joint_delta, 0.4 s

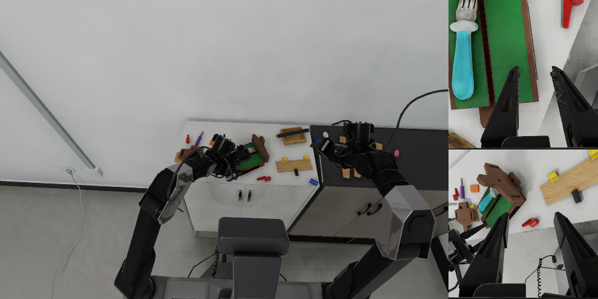R joints 5 99 -91 35 16 39, 406 -251 220, 63 34 -70, -25 -76 -60, 44. L joints -34 125 -92 15 -14 34, 408 5 75, 35 -56 -75, -92 -35 -17, 30. Camera -84 50 927, 56 2 -83, 3 -100 0

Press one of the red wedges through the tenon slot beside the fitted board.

R500500500500500500501 L480558438499440466499
